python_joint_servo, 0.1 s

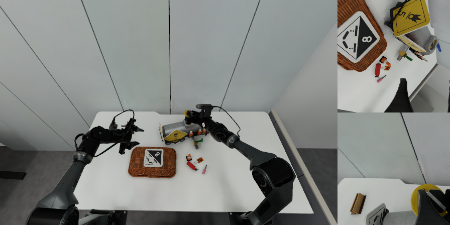R joints 23 102 -68 -19 -9 37, 483 -83 287, 81 47 -35, 33 -86 -39, 24. L joints -3 75 -61 -37 52 -47, 320 184 310, 42 -53 -74, 69 -34 64, 60. Camera -60 24 955, 63 2 -77, 1 -100 -2
right.servo_j([0.400, 1.774, -1.181, -0.334, -0.157, 0.654])
right.gripper.move(0.024)
left.servo_j([-0.054, 1.307, -1.064, -0.651, 0.914, -0.821])
left.gripper.move(0.060)

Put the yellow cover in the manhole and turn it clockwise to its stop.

right.servo_j([0.387, 1.844, -1.369, -0.175, 0.142, 0.230])
right.gripper.move(0.000)
left.servo_j([0.000, 1.174, -0.915, -0.426, 0.808, -0.548])
